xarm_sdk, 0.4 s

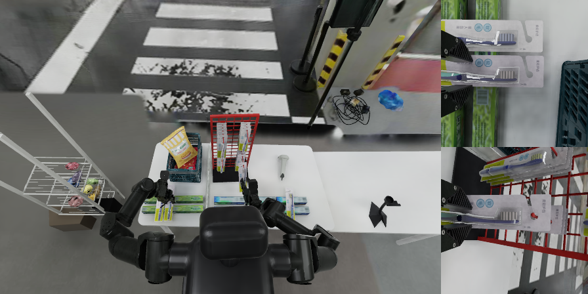R 487 -120 170, 85 14 -50, 17 -98 1, 21. L 381 347 67, 10 1 -100, 5 -100 0, 33. Camera -89 33 1429, 54 0 -84, 1 -100 1
right.set_servo_cartesian([486.6, -120.4, 170.3, 178.8, -59.8, 11.0])
right.set_gripper_position(167)
left.set_servo_cartesian([381.5, 346.7, 66.7, -180.0, -5.5, 2.7])
left.set_gripper_position(265)

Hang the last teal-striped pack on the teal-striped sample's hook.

right.set_servo_cartesian([550.3, -111.3, 155.3, 178.9, -75.6, 5.7])
right.set_gripper_position(114)
left.set_servo_cartesian([380.7, 344.8, 65.9, -180.0, -5.3, 2.3])
left.set_gripper_position(104)
